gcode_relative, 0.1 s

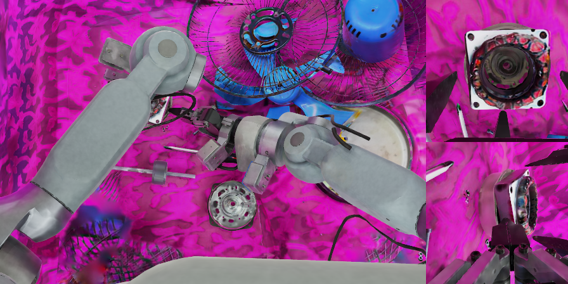R 386 119 49, 33 84 -44, 25 37 90, 0. L 407 172 59, 6 20 -98, 96 -29 0, 100. Camera 110 33 1202, 19 1 -98, 4 -100 0

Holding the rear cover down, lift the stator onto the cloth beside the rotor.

T1 G91 G1 X0.8 Y2.2 Z-1.3 A0.0 B0.0 C0.0 S0.1
T2 G91 G1 X0.5 Y1.9 Z-3.0 A0.1 B-0.1 C0.0 S101.4
